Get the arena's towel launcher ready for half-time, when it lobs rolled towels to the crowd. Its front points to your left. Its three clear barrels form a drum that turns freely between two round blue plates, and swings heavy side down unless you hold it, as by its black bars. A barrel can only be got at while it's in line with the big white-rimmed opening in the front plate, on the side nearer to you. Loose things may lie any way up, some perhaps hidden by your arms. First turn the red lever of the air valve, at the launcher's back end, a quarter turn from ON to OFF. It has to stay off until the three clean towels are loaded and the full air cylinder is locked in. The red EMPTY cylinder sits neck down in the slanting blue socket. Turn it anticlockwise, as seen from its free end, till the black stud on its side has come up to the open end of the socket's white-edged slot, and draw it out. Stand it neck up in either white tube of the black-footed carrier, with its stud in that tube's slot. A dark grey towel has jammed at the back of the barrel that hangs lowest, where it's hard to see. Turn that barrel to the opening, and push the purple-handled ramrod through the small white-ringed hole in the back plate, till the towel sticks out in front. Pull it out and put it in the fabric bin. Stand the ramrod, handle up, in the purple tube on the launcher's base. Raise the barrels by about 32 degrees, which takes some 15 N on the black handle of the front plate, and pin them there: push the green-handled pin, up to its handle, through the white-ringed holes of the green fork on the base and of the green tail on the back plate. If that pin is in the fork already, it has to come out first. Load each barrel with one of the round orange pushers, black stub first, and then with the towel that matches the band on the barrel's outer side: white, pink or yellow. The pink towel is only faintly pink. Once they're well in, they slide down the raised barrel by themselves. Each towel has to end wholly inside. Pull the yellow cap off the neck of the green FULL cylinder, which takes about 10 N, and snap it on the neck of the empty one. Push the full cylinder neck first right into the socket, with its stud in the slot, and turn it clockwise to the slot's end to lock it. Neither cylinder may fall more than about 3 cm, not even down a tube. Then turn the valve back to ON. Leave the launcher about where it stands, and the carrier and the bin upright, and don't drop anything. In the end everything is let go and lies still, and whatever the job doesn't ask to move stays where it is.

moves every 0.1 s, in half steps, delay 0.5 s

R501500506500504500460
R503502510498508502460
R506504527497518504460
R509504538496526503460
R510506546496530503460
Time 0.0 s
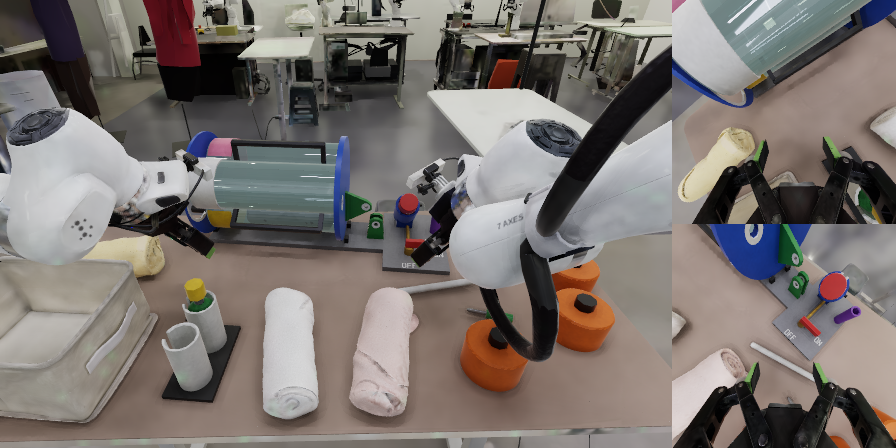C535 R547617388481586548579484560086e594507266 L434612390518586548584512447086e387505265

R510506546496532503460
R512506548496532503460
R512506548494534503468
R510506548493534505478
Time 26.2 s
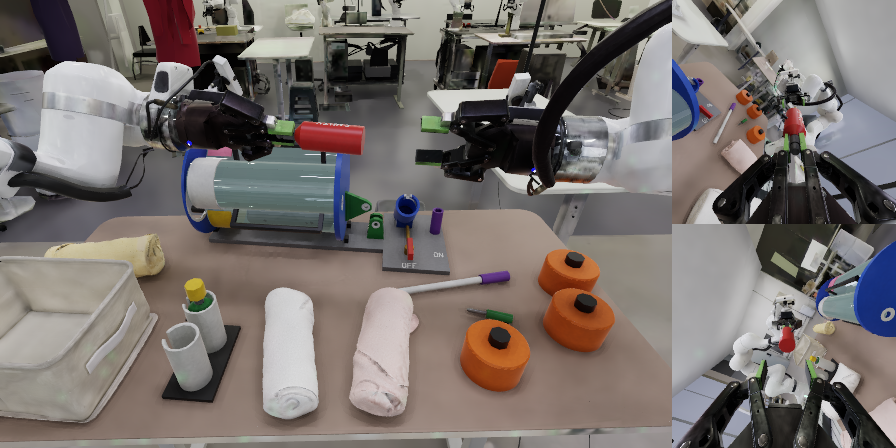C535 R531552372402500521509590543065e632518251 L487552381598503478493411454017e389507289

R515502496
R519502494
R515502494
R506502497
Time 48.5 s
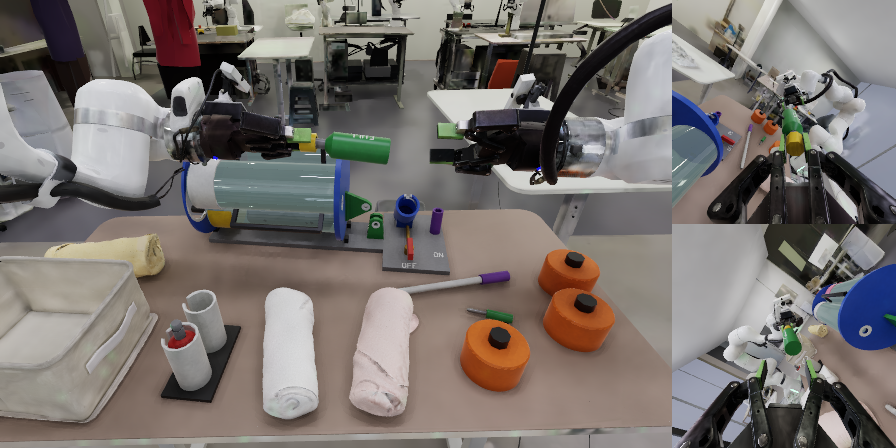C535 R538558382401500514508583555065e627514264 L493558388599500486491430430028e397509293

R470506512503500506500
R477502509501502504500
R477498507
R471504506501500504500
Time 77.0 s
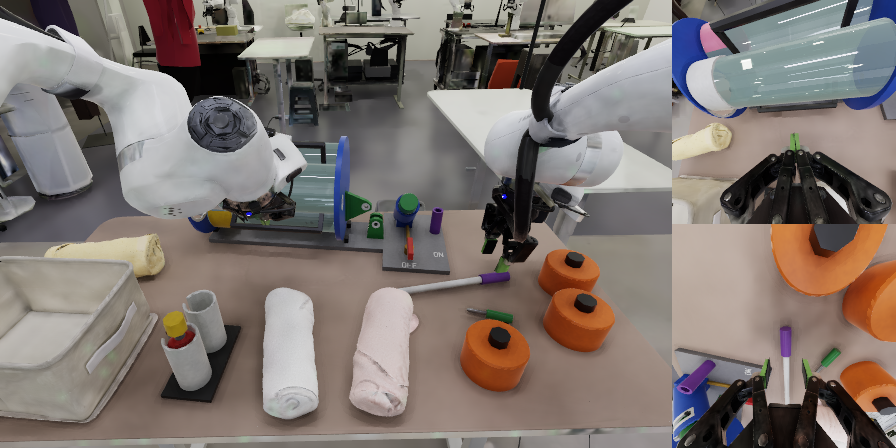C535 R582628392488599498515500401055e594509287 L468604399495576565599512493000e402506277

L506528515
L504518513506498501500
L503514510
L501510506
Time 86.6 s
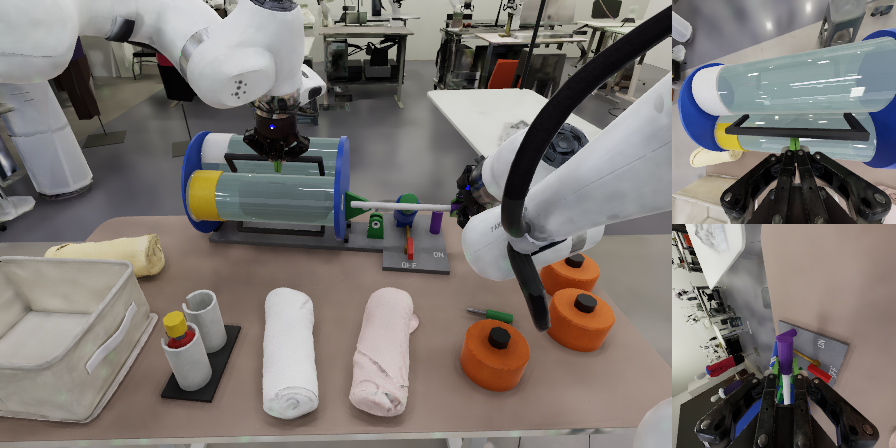C535 R566608413496571570490570429022e581509276 L472588425488590543599516494000e400515309

R499496504
hold
hold
hold
hold
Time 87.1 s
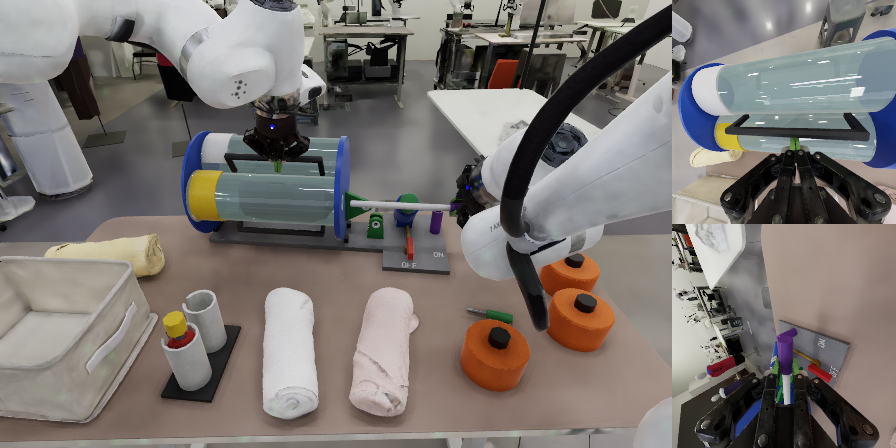C535 R565608414496571571490570429022e581509276 L472588425488590543599516494000e400515309

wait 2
R494502499
R488502498
R486502500
R488500500
R494500499
hold
R500500500
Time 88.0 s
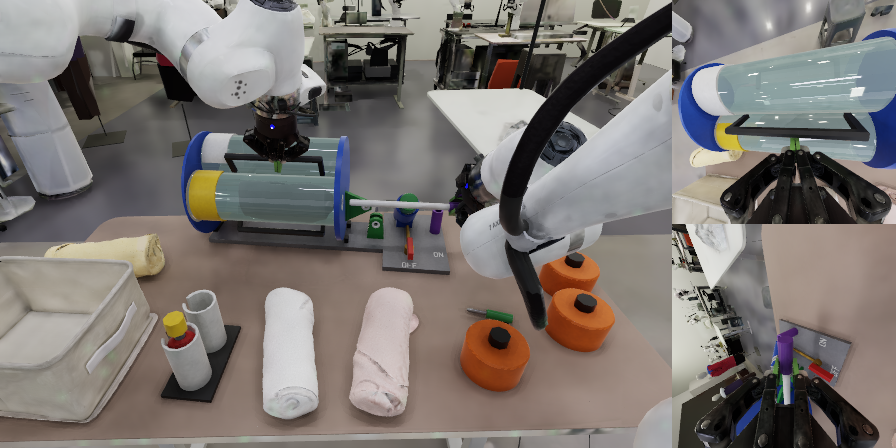C535 R565608414495571571490570429022e580509276 L472588425488590543599516494000e400515309

R498500500
R492500501
R488500502
R490500501
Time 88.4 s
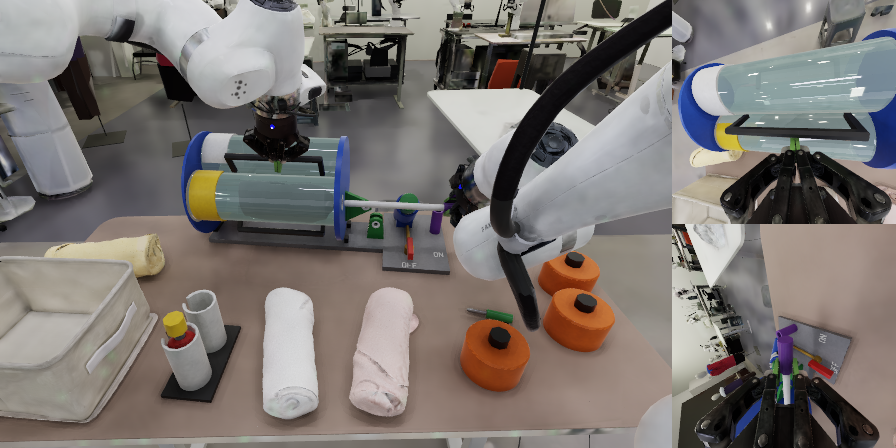C535 R562608414495571571490570429022e579509277 L472588425488590543599516494000e400515309

R492500501
R488500500
R488500502
R494500501
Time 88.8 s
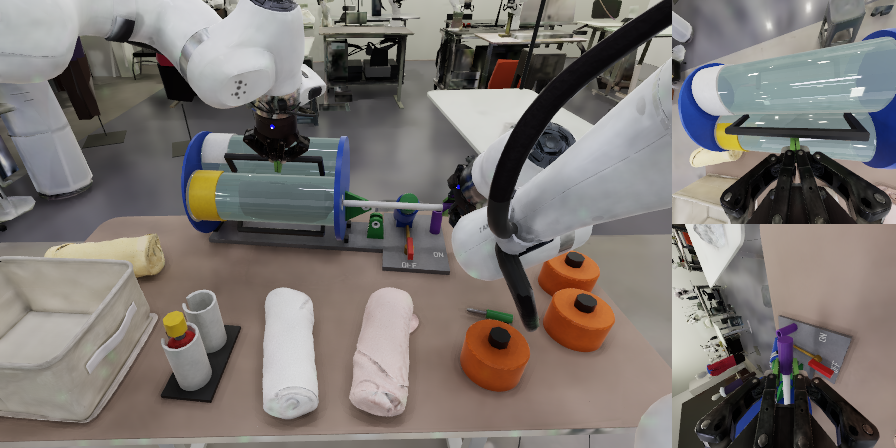C535 R561608414495571571490570429022e578509277 L472588425488590543599516494000e400515309

R498500502
hold
hold
hold
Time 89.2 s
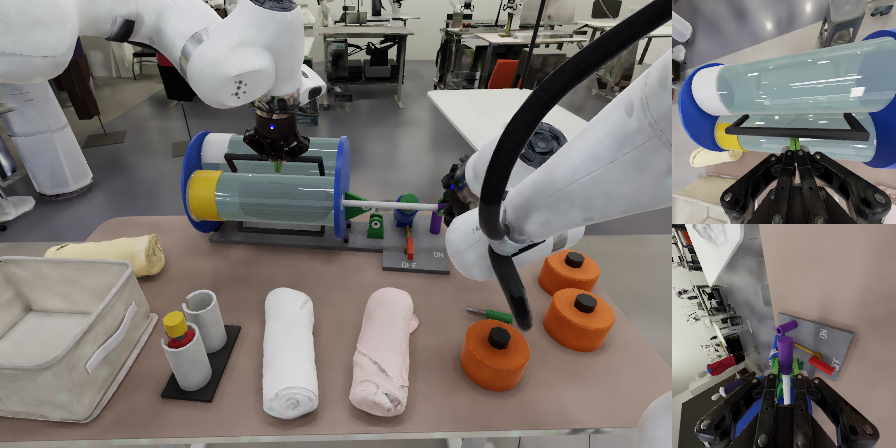C535 R559608414495571571490570429022e577509277 L472588425488590543599516494000e400515309

hold
hold
hold
hold
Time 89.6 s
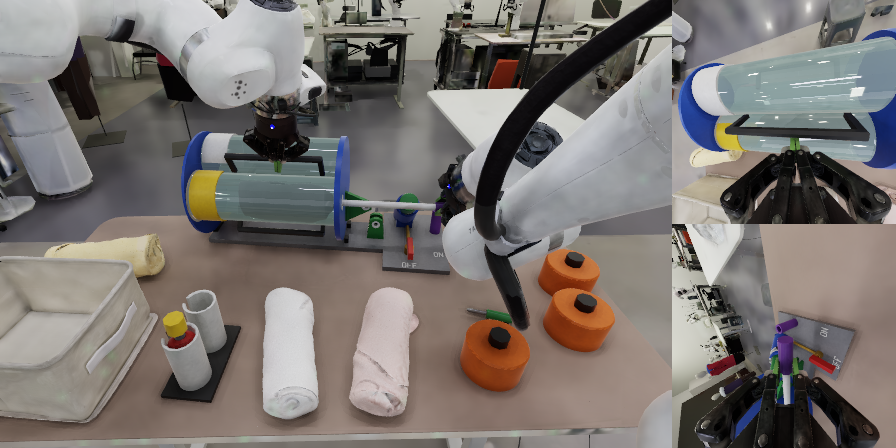C535 R558608415495571571490570429022e576510277 L472588425488590543599516494000e400515309

hold
R496500499
R492500501
R481500504
R473500504
R461500507
R453500508
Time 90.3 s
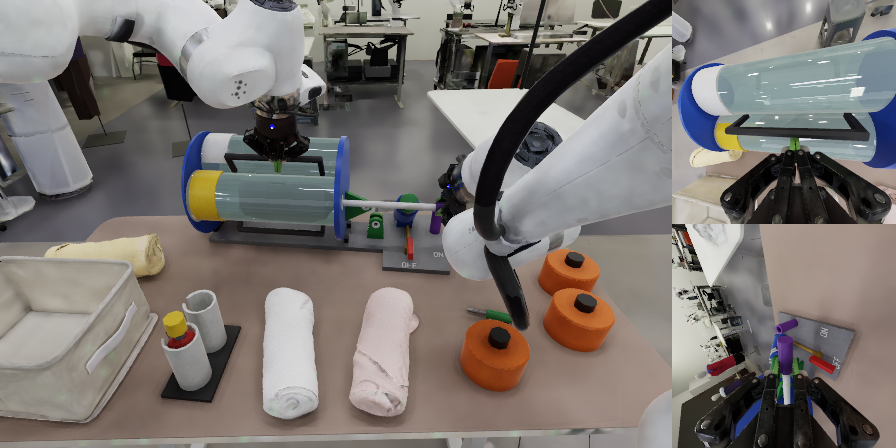C535 R558608415496571571490570429022e575510277 L472588425488590543599516494000e400515309

R442498508
R438498510
R434498511
R436500512
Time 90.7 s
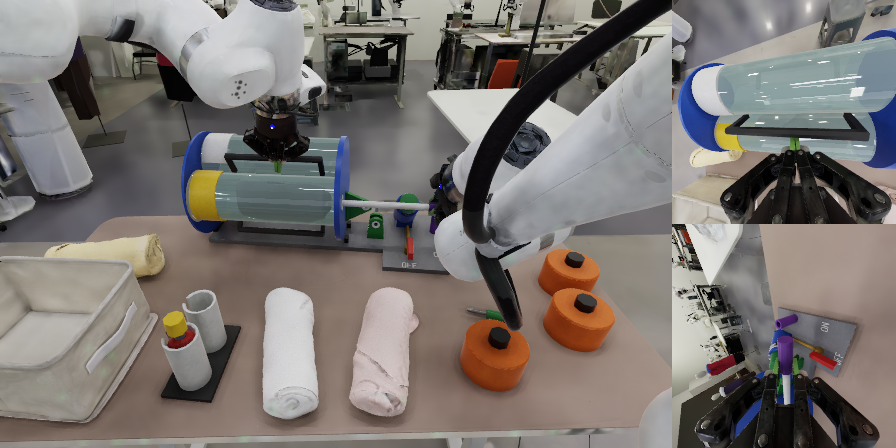C535 R553608415496571571490570429022e573511277 L472588425488590543599516494000e400515309

R436500512
R436498512
R436498512
R442498510
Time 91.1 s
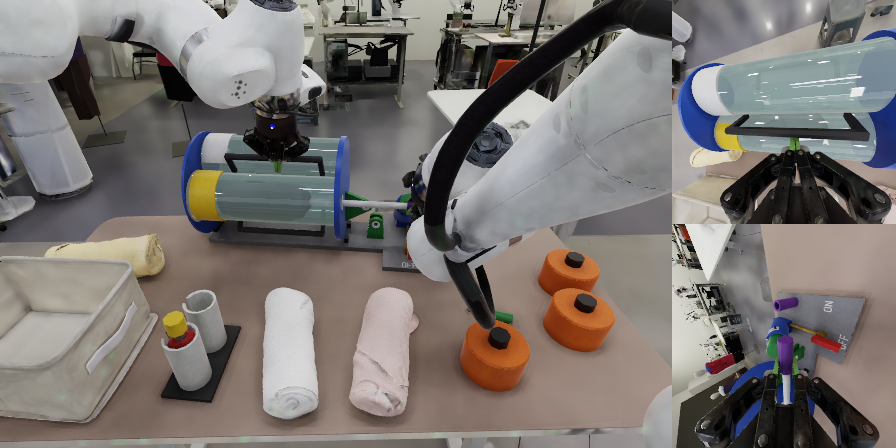C535 R541608417496571571490570429022e566513277 L472588425488590543599516494000e400515309

R465498507
R471498506
R469498506
R465498507
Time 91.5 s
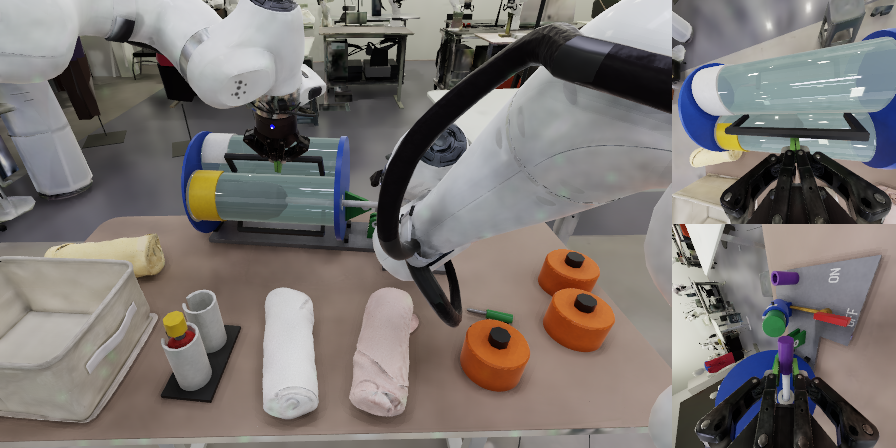C535 R528608418496571571490570429022e558516277 L472588425488590543599516494000e400515309

R479498505
R486496502
R486496502
R479496503
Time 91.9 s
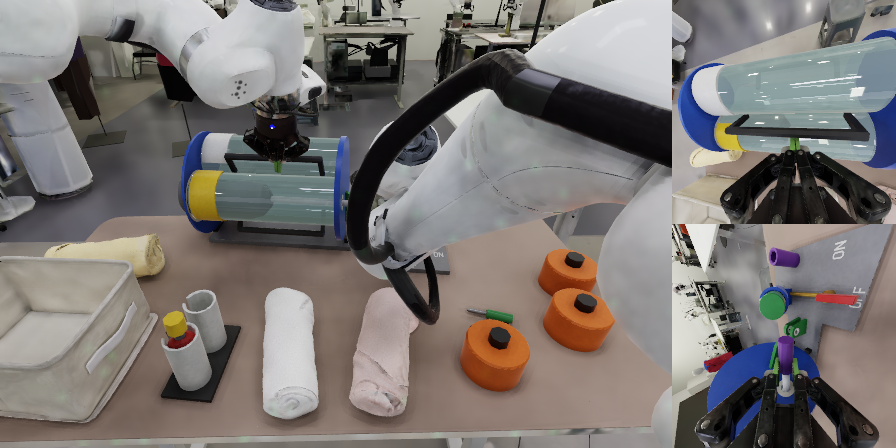C535 R520609420496571571490570429022e553519278 L472588425488590543599516494000e400515309

R481498504
R486498502
R488498502
R486498502
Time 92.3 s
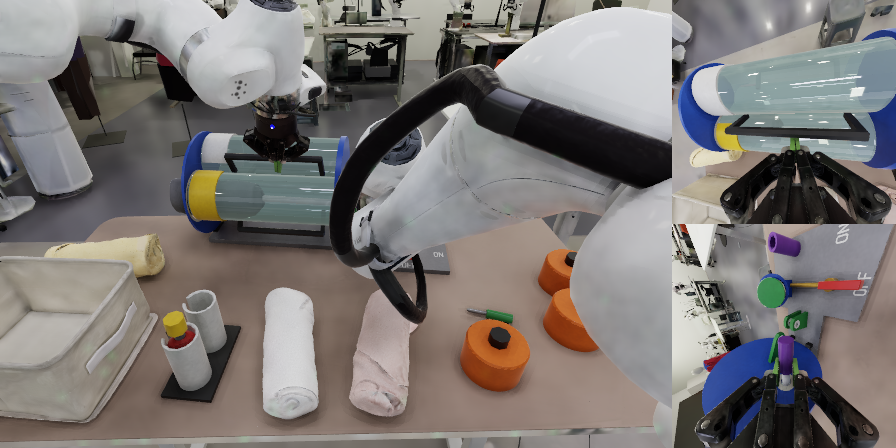C535 R516609420496571571490570429022e551520278 L472588425488590543599516494000e400515309

R490498503
R494496501
hold
hold
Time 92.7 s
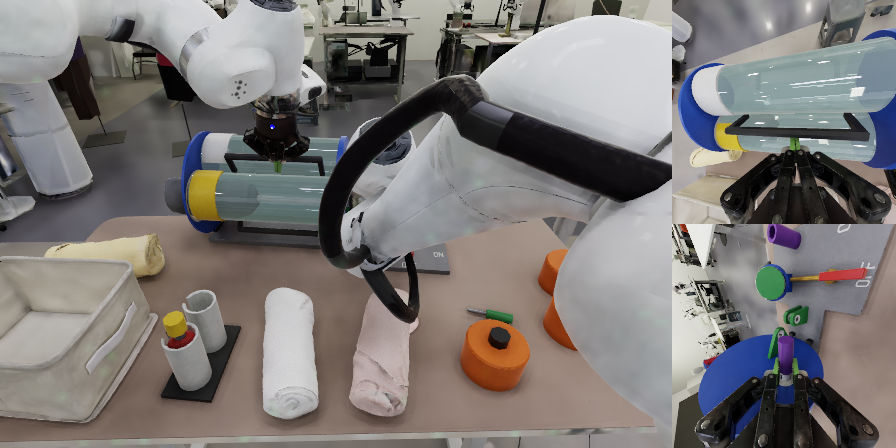C535 R513609421496571571490570429022e549521278 L472588425488590543599516494000e400515309

hold
hold
hold
hold
